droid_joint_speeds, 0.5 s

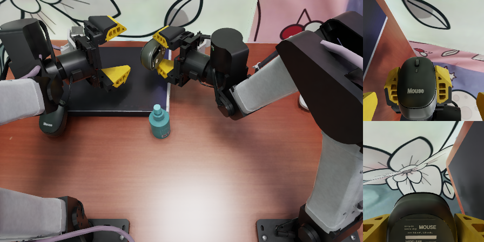R joints 28 114 45 63 -28 103, 391 75 133, 54 84 -10, -28 7 -96, 57. L joints 10 86 34 25 60 -76, 361 151 162, 60 -77 -23, 26 -9 96, 93. Camera -29 18 581, 46 1 -89, 0 -100 -1

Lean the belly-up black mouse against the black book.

[0.00, 0.00, 0.00, 0.00, 0.00, 0.00, 0.45, 0.00, 0.00, 0.00, 0.00, -0.01, 0.00, 0.00]
